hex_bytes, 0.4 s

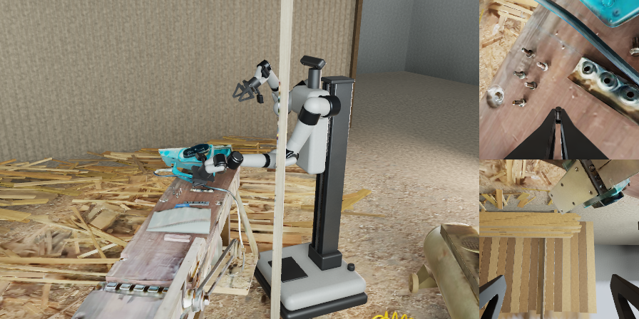R -10 446 2144, -75 60 -26, 34 2 -94, 89. L -204 758 1753, -52 75 40, 83 35 43, 4. Camera 818, 0 34 94, 100 0 0

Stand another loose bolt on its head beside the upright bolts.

80080080080080080001A8047538AE861A00520FFF
